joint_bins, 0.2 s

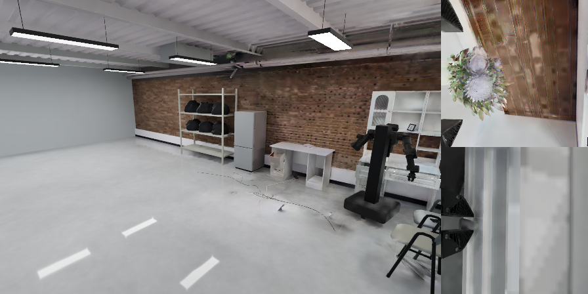R joints 64 -22 -8 -95 -12 -14 14, 79 -353 -100, 64 19 -74, 28 -96 0, 18. L joints 33 18 51 -159 44 55 -24, 371 314 338, 92 -30 -27, -31 -95 -2, 108. Camera -3850 -1352 1109, 53 82 -23, 84 -54 0

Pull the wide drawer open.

128 128 128 129 128 127 128 91 128 128 128 128 128 128 128 255
